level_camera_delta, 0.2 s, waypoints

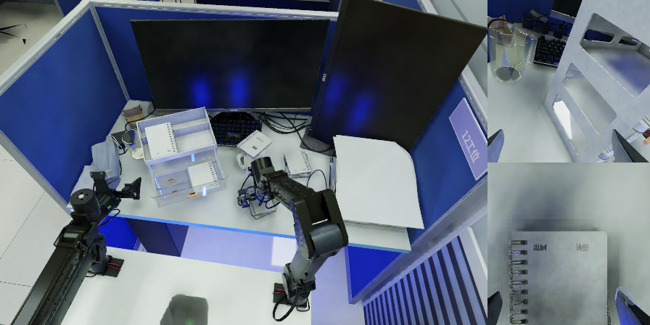R 54 885 550, -10 91 39, 97 0 25, 88. L -386 801 563, 32 22 92, 91 -36 -23, 89. Camera 929, 0 78 62, 100 0 0

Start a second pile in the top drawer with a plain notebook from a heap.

R499508502501500500501 L500500500500500500500
